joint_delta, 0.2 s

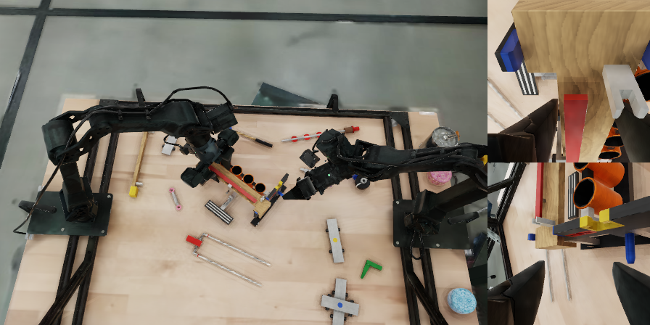R joints -20 81 38 0 -30 43, 41 -99 132, -26 77 -59, 53 -40 -75, 48. L joints 26 105 74 -46 21 -120, 102 85 110, -23 -35 -91, 80 -59 2, 39. Camera -305 29 1070, 42 0 -91, 3 -100 2

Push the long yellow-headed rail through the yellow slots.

R500500500500500500499 L502498502494506502509
